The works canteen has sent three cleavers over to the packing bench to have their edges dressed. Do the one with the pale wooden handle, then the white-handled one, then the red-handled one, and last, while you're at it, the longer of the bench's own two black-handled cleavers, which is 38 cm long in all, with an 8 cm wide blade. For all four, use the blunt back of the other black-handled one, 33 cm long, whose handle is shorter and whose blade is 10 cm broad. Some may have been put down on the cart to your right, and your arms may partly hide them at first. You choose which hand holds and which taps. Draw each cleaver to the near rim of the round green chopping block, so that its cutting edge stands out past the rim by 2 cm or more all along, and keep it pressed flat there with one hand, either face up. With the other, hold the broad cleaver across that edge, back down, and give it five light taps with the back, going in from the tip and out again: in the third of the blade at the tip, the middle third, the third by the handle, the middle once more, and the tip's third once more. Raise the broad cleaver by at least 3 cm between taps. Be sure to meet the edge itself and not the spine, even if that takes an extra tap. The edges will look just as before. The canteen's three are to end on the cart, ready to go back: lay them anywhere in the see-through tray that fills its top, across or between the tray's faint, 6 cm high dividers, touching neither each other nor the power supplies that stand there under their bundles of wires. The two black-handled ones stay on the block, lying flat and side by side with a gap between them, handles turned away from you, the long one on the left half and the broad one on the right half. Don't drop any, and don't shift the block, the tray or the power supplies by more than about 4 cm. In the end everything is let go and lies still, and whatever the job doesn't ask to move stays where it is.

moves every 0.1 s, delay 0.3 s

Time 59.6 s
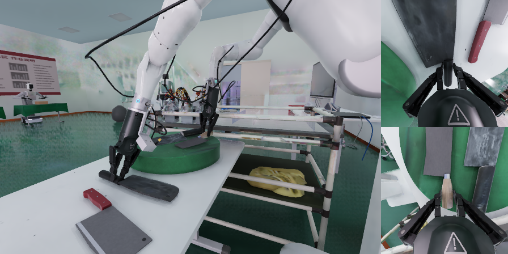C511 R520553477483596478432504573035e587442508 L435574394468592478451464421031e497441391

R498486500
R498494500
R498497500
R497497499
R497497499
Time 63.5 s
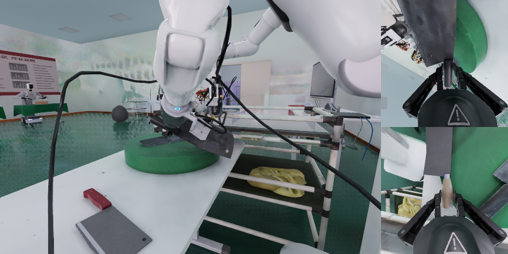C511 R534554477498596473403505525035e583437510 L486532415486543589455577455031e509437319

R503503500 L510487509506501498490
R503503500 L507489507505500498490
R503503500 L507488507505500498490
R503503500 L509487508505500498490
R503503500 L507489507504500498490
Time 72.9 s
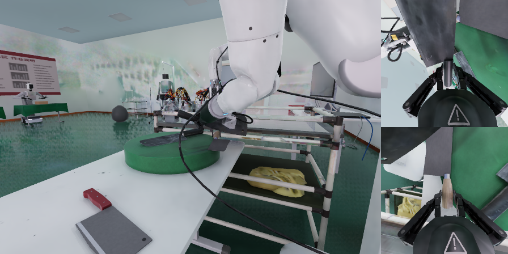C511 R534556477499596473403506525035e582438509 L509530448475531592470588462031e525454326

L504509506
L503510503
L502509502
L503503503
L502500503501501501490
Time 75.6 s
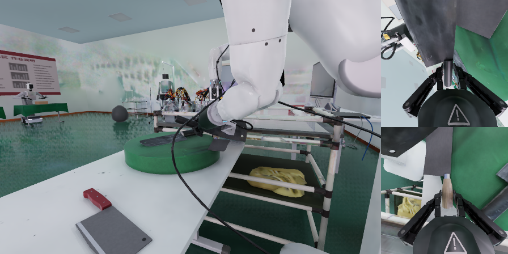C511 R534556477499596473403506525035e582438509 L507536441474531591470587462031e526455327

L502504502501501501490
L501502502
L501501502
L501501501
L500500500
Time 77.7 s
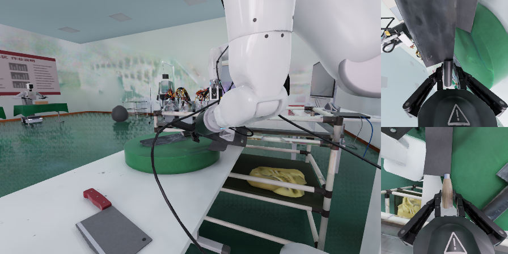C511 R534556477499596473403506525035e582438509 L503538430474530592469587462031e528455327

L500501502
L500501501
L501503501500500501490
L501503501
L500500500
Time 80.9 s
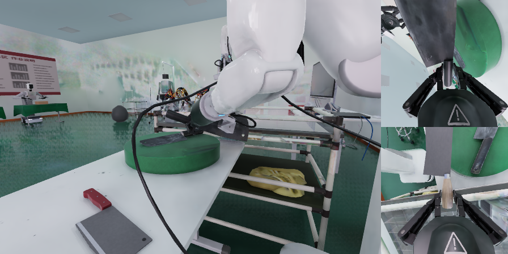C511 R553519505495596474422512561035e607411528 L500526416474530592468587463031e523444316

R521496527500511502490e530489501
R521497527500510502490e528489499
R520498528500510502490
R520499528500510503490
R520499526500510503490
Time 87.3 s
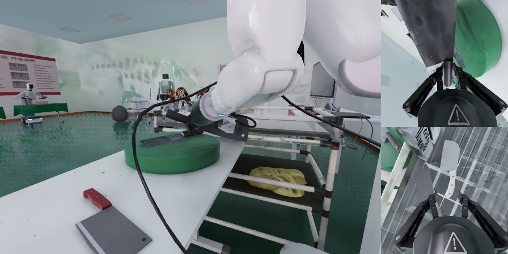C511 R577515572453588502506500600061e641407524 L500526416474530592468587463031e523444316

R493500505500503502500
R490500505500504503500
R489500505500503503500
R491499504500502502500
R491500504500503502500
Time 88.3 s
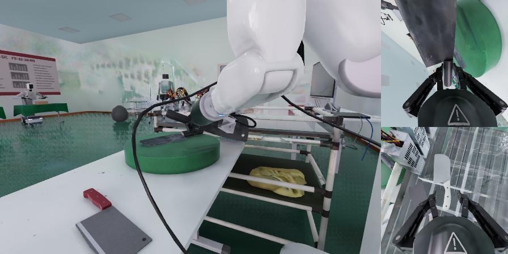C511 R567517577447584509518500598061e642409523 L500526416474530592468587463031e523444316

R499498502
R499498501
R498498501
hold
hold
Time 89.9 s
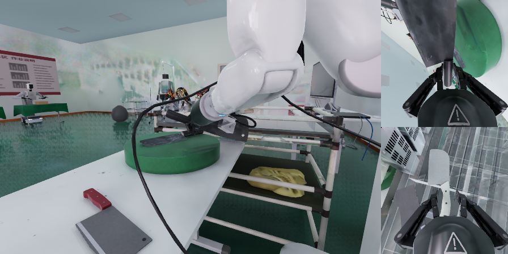C511 R563532579445583510518500598038e631420524 L500526416474530592468587463031e523444316

R499503499
R498501499500500500466
R499500500500500500466
R502501501500501499474
R502501501500501499474
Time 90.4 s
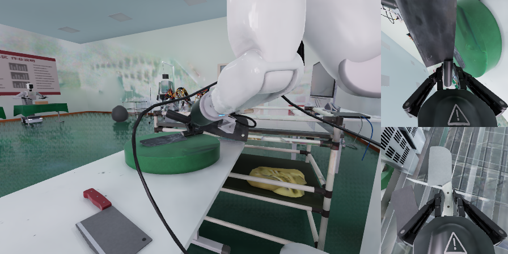C511 R561535578445583509517501598027e626424524 L500526416474530592468587463031e523444316

R502500500500500500474
R501498500
R499497500
R499493499
R500488501
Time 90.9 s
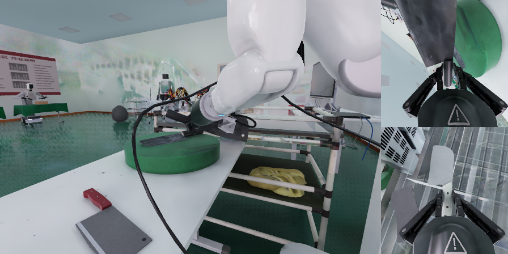C511 R562535578445583509518501598027e627423524 L500526416474530592468587463031e523444316

R500483503
R500481503
R500479502
R501478503
R501486503
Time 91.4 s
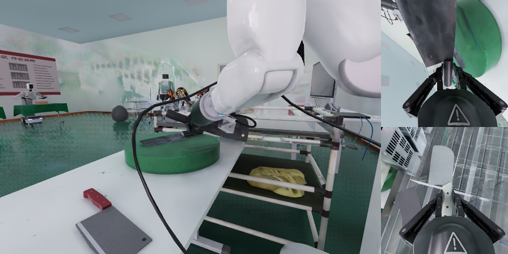C511 R561530577445583509518502598027e631419524 L500526416474530592468587463031e523444316

R500494502
hold
hold
hold
hold
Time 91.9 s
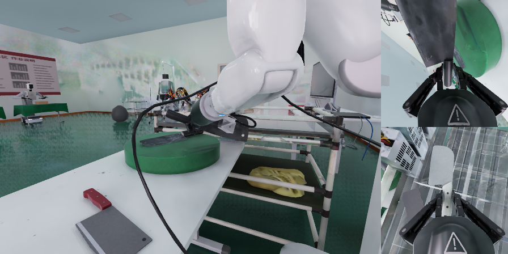C511 R562524578445583509518501598027e635415524 L500526416474530592468587463031e523444316

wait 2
R512497494501496499490
R526496487502493498490
R534495485501493497490
R533494485501493497490
R530494484501492498490
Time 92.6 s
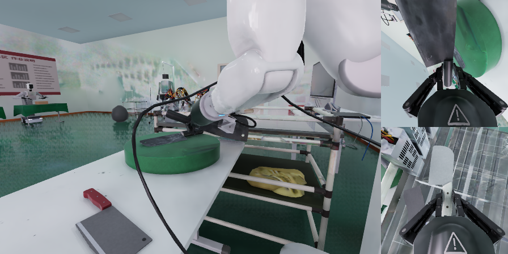C511 R566524575446584507512499599027e638414524 L500526416474530592468587463031e523444316

R530494481501491498490
R528493479500491498490
R525493477500490498490
R517493472500488498490
R510493469500486498490
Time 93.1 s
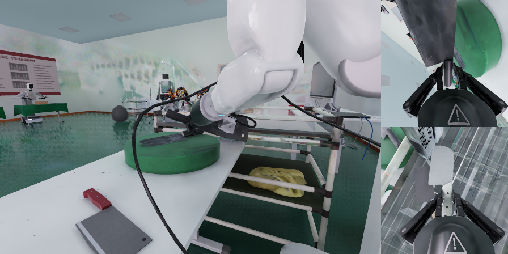C511 R583521566450586501496497600027e647408521 L500526416474530592468587463031e523444316

R500495468500487499490
R492497468499488499490
R485498470499489499490
R480498472499490499490
R476499472499491499490
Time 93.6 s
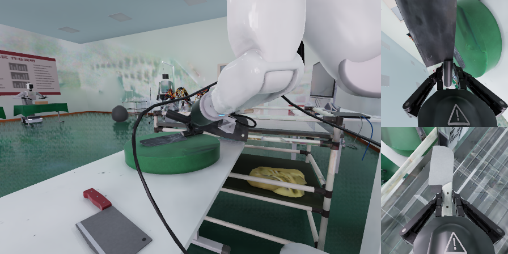C511 R586518551453588489473497596027e651405519 L500526416474530592468587463031e523444316

R475499473499491499490
R474500474499492500490
R474500474499492500490
R474501474499492499490
R474500474499492499490
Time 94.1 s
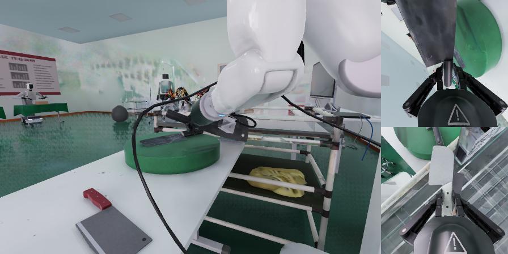C511 R574517537457588481459500591027e648406521 L500526416474530592468587463031e523444316

R474501472499492500490
R475502472499492500490
R476502472499492499490
R476501471499492499490
R477502470498492499490e478513505
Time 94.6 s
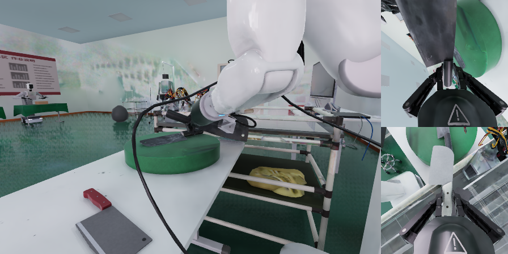C511 R562518524461588474448502585027e641409523 L500526416474530592468587463031e523444316

R478503469498492498490e476514504
R479504467499491499490
R480504466499490499490
R483506468499491499490
R484506466499490499490
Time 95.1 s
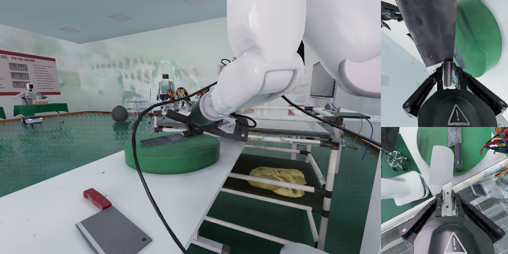C511 R551519510467589467437505577027e630414526 L500526416474530592468587463031e523444316

R487509466499490498490
R487510465499489499490
R489513465499488499490
R491516466499488499490
R493520469499488500490
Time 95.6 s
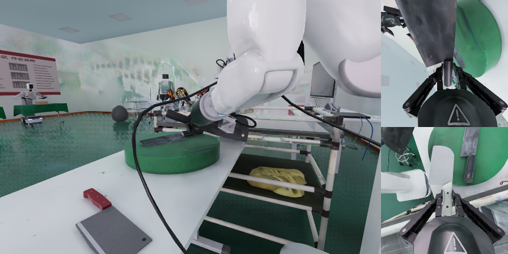C511 R543522494475589461425508566027e618418526 L500526416474530592468587463031e523444316

R494523470499488500490
R494526474498488500490
R492528476498487501490
R492530479498488501490
R492531480497488502490
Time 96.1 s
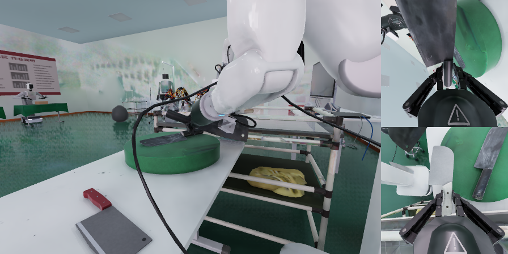C511 R539533481484588456412508548027e605425523 L500526416474530592468587463031e523444316

R496518486498494501490
R497515487498496500490
R495519492498494501490
R497520490498495500490
R497509488498498500490
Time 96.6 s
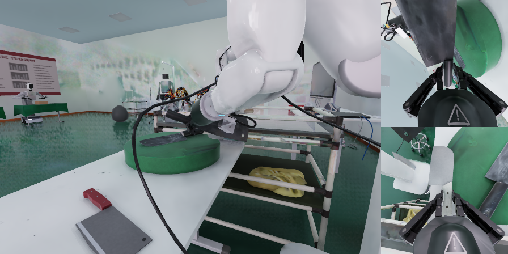C511 R536545475489587452406506532027e593433517 L500526416474530592468587463031e523444316

R498507491
R499510496
R500511496
R499508494
R498506494
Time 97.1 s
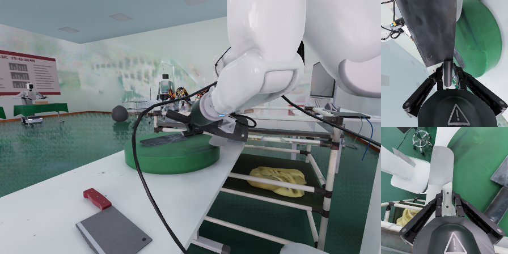C511 R535553474491587451404506528027e587437512 L500526416474530592468587463031e523444316

R499505495
R500506496
R500507497
R500505496
R499502496
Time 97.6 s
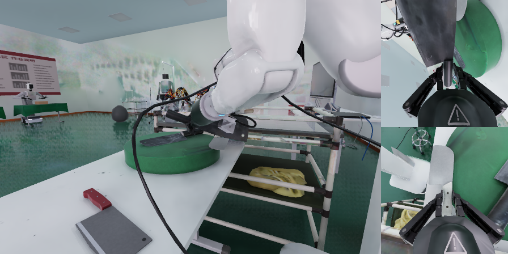C511 R535556473491586450404506528027e585439510 L500526416474530592468587463031e523444316

R500501497
R500501497
R500501497
R500500497
R501500498
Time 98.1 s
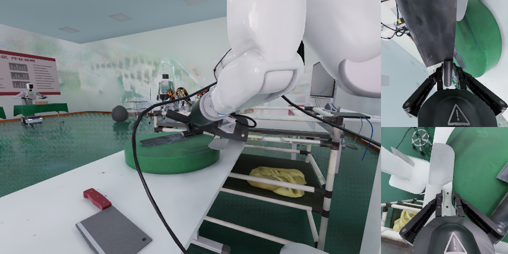C511 R535557473491586450404506529027e585439509 L500526416474530592468587463031e523444316

R502501498
R502501499
R501500499
R501500499 L502503511500502500490
L504506523500505499490
L504507531500506499490
L504506531499505499490
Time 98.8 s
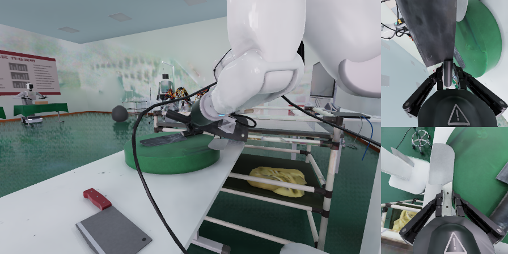C511 R535557473491586450404506529027e584439509 L500527417475530592467587463031e522445317

L505507530499505499490
L505506529499506499490
L504509527499506499490
L504510526499505499490
L503517517500503500490
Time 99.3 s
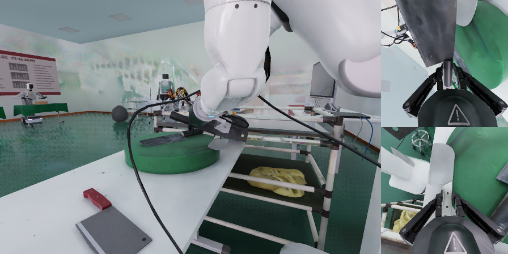C511 R535557472491586450404506528027e584439509 L502530432485532594466587465031e518447323

L501519508
L502516504
L504508504
L503505503
L502505502
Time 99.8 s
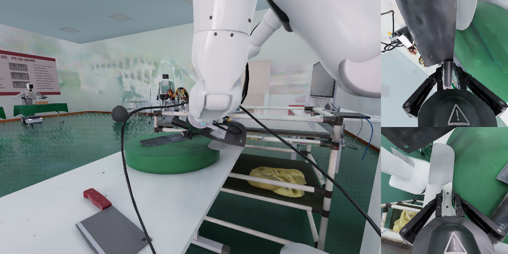C511 R535557472491586450404506528027e584439509 L502538439490533594464587466031e517453331

L501505501
L502504501
L502504502500500501490
L502505502
L501505501
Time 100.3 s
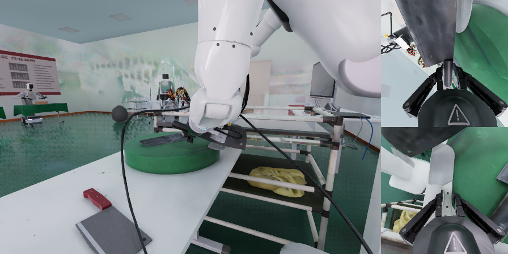C511 R535557472491586450404506528027e584439509 L503540439490532594464587466031e520456335

L500504501
L500500500
L500500500
hold
L498502500
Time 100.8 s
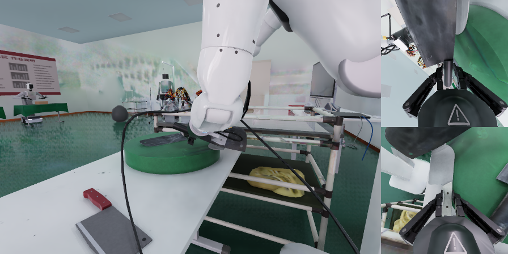C511 R535557472491586450404506528027e584439509 L503542439490532594463587466031e522458337

L498501500
hold
hold
hold
hold
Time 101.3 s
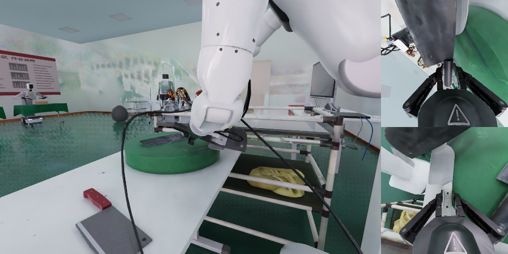C511 R535557472491586450404506528027e584439509 L503542439489532594464587466031e520456335

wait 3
R500501500 L501490502
R500502500 L502479504
L501472508
L500474511
L505484516
L507495518
L506510516
L505515513
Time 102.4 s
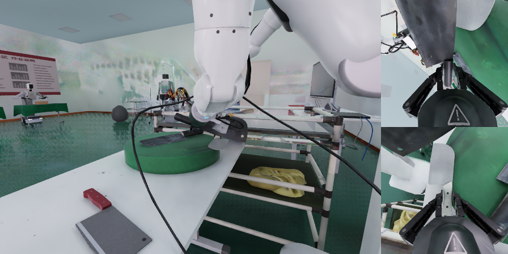C511 R535557472491586450404506528027e584439509 L505531445489532594464587466031e515450329

L504513508
L505510505
L503510502
L503509501
L504504501
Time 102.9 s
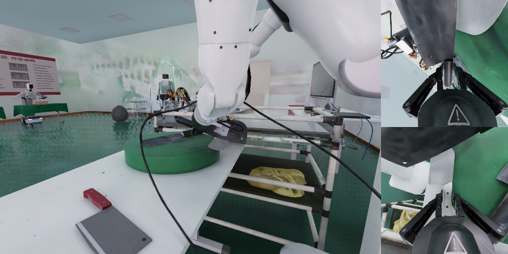C511 R535557472491586450404506528027e584439509 L506538450489533594464587465031e517454333

L504502501
L504502500501501501490
L504503500
R500500500 L500500500
L500500500
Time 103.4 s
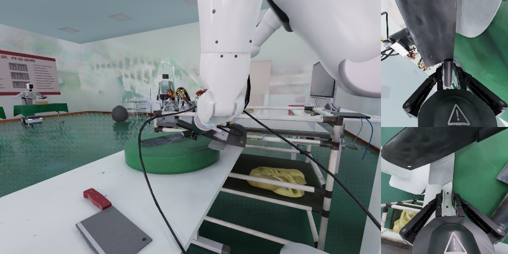C511 R535557472491586450404506528027e584439509 L506541450489532594463587466031e519457337

hold
hold
hold
L501489502
R500502500 L503479504
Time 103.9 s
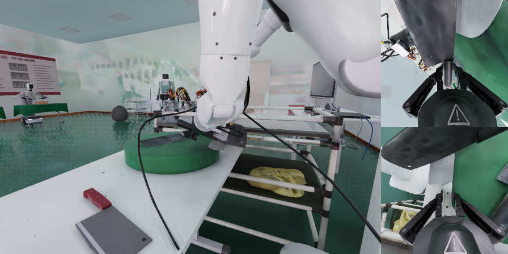C511 R535557472491586450404506528027e584440509 L506541450489532594463587467031e519456336

L502472509
L503474511
L506484516
L508495519
L509510516
L508516513
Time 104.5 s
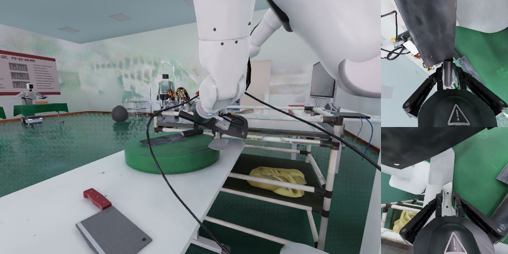C511 R535557472491586450404506528027e584440509 L509530456489532594462586467031e516452331

L506515508
L505510505
L502508503
L502509502501500501490
L502504503
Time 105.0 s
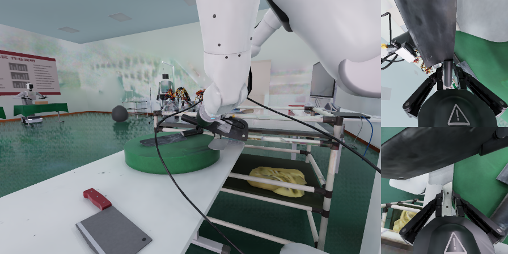C511 R535557472491586450404506528027e584440509 L511537461489532594463586466031e518456336

L504501502
L504502501
L503503501
L504503501
R500500500 L500500500
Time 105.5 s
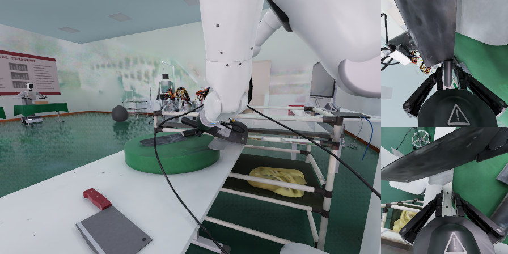C511 R535557472491586450404506528027e584440509 L511540461488532594462586466031e520459339

L500500500
hold
hold
hold
L500490498
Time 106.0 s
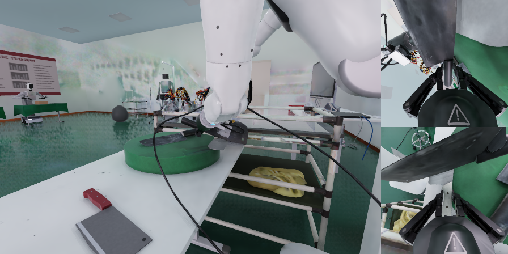C511 R535557472491586450404506528027e584440509 L511540461489532594462586467031e520458339

R500502500 L500479496
L495473490
L494476484
L494488479
L493497478
L496511482
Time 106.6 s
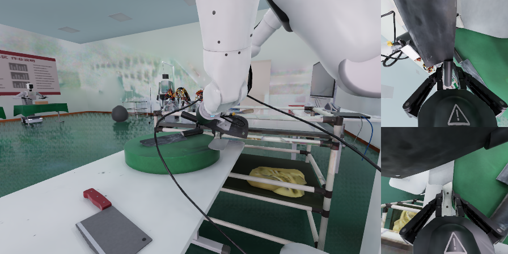C511 R535557472491586450404506528027e584440509 L510530458489531594462586467031e517454333

L498519488
L502517494
L503512499
L503511501
L503510501
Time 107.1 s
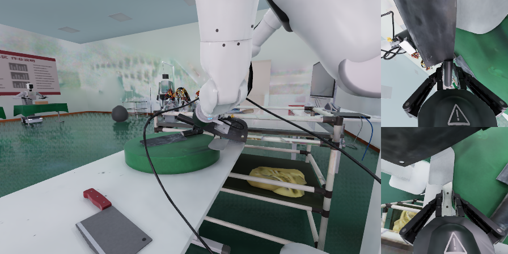C511 R535557472491586450404506528027e584440509 L507536450489532594462586466031e517453332

L503504501
L503502501501500501490
L503502501
L503503501
L502502501
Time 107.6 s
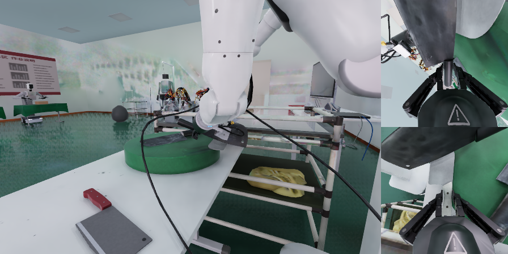C511 R535557472491586450404506528027e584440509 L507540450488532594461586466031e520457336

L502503500
R500500500 L500500500
hold
hold
hold
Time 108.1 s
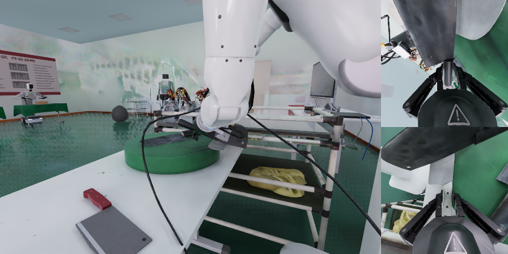C511 R535557472491586450404506528027e584440509 L508541451488531594461586467031e521458337

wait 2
L499490498
R500501500 L498479496
L494474491
L491476486
L490487481
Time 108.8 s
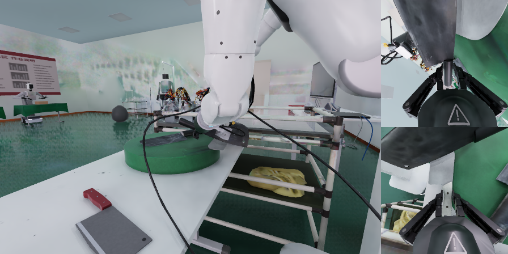C511 R535557472491586450404506528027e584440509 L508536450489531595461586467031e519455334

L490497479
L494511483
L498519488
L502518494
L505512500
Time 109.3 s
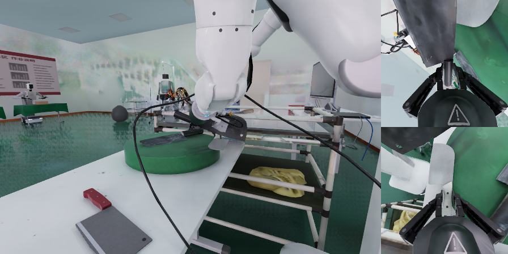C511 R535557472491586450404506528027e584440509 L503532442488531594461586467031e516450328

L504511501
L504511501
L504506501
L504502501501500501490
L503502500
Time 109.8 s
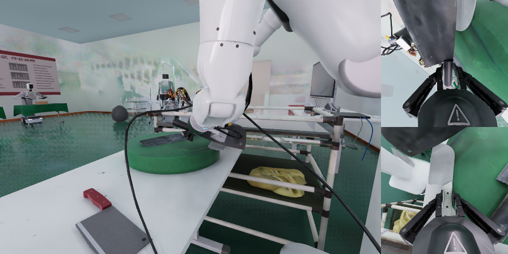C511 R535557472491586450404506528027e584440509 L503540440488531594461586466031e520456334

L502504501
L501503501
R500500500 L500500500
L500500500
hold
